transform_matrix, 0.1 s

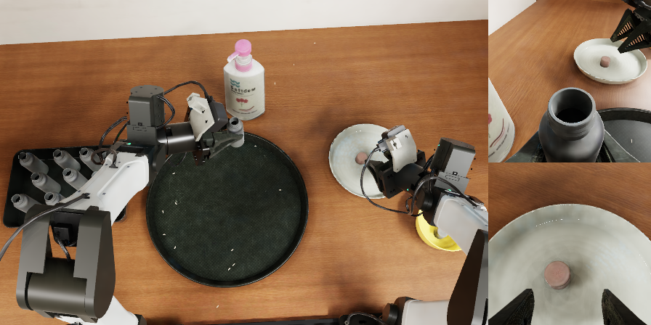R 347 -274 60, 68 34 -65, 44 -90 -1, 46. L 390 34 159, 24 -92 -32, -97 -26 2, 30. Camera 24 20 891, 37 0 -93, -5 -100 -2
right matrix: 0.588 0.437 0.680 0.347 0.279 -0.899 0.337 -0.274 0.759 -0.009 -0.651 0.060; gripper: 0.046
left matrix: 0.100 -0.966 0.239 0.390 -0.307 -0.259 -0.916 0.034 0.946 0.018 -0.322 0.159; gripper: 0.030

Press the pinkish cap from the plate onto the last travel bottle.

right matrix: 0.537 0.576 0.616 0.354 0.368 -0.818 0.443 -0.270 0.759 -0.011 -0.651 0.055; gripper: 0.047
left matrix: 0.102 -0.966 0.238 0.390 -0.307 -0.259 -0.916 0.034 0.946 0.020 -0.323 0.159; gripper: 0.000
